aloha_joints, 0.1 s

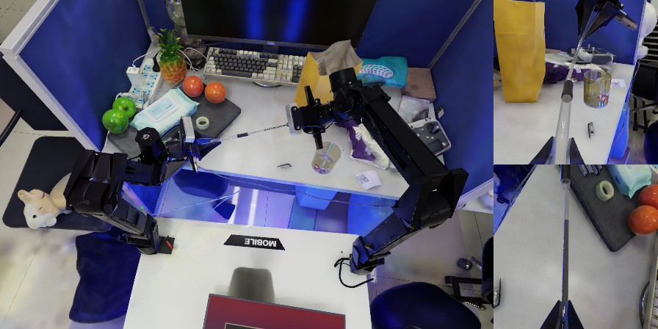R joints 20 91 81 -50 -37 -89, 331 -77 217, 16 70 -70, 83 29 48, 2. L joints -2 83 18 67 69 1, 275 135 178, 33 -94 0, -94 -33 1, 8. Camera -176 14 894, 47 3 -88, 9 -100 1
[-0.033, 1.455, 0.307, 1.165, 1.198, 0.011, 0.09, 0.356, 1.582, 1.420, -0.867, -0.646, -1.562, 0.02]

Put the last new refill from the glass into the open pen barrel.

[-0.033, 1.455, 0.307, 1.165, 1.198, 0.011, 0.00, 0.368, 1.577, 1.414, -0.861, -0.642, -1.551, 0.00]
